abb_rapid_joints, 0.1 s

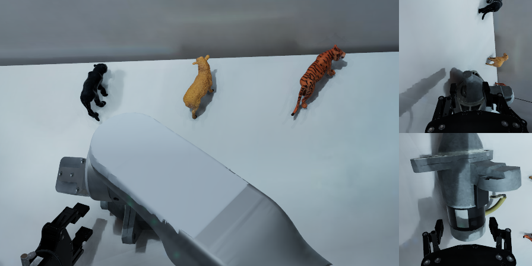R joints 78 16 -85 -72 3 57 63, 523 -24 81, 23 8 -97, 97 -5 22, 71. L joints 4 11 15 -115 -94 -4 47, 488 141 70, 84 -17 -52, 49 -18 85, 40. Camera 299 -208 735, 43 25 -87, 11 -97 -22
T_ROB_R: MoveAbsJ [77.6,15.9,-85.2,-72.2,2.6,57.0,63.0], vmax, fine, tool0;
T_ROB_R: g_MoveTo 71.0;
T_ROB_L: MoveAbsJ [4.4,11.0,15.2,-115.0,-93.7,-4.5,47.1], vmax, fine, tool0;
T_ROB_L: g_MoveTo 39.6;

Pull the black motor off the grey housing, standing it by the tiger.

T_ROB_R: MoveAbsJ [79.9,12.9,-88.3,-67.6,2.2,54.2,66.3], vmax, fine, tool0;
T_ROB_L: MoveAbsJ [3.1,9.3,14.5,-114.2,-95.2,-5.4,49.3], vmax, fine, tool0;
T_ROB_L: g_MoveTo 39.5;
